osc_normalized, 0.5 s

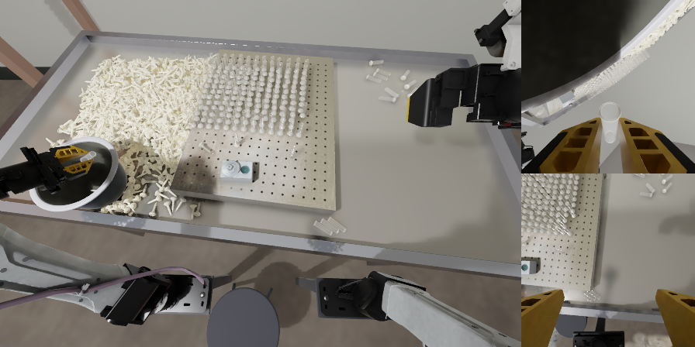R 275 -279 367, 50 -1 -86, -2 -100 0, 94. L 292 439 182, 66 -62 -41, 73 40 56, 14. Camera 54 2 608, 43 2 -90, 2 -100 -1

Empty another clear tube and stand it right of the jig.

[0.000, 0.000, 0.000, 0.000, 0.000, 0.000, -1.00, 0.055, -0.348, -0.012, 0.426, -0.142, -0.251, 0.84]
